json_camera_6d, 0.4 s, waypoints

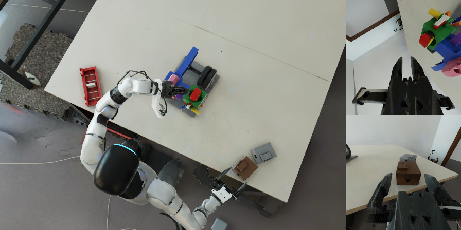R 271 260 1326, 72 -68 15, 70 70 -16, 83. L 49 -91 1171, 91 3 42, -40 -18 90, 20. Camera 1398, 0 -23 -97
{"right": {"position": [0.271, 0.260, 1.326], "rotation": [0.001, -0.220, -0.976, 0.699, 0.698, -0.157], "gripper": 0.083}, "left": {"position": [0.049, -0.091, 1.171], "rotation": [-0.106, 0.983, 0.152, -0.403, -0.183, 0.897], "gripper": 0.020}}

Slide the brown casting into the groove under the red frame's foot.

{"right": {"position": [0.313, 0.221, 1.336], "rotation": [-0.001, -0.225, -0.974, 0.696, 0.699, -0.162], "gripper": 0.084}, "left": {"position": [0.049, -0.091, 1.171], "rotation": [-0.107, 0.983, 0.152, -0.403, -0.182, 0.897], "gripper": 0.020}}
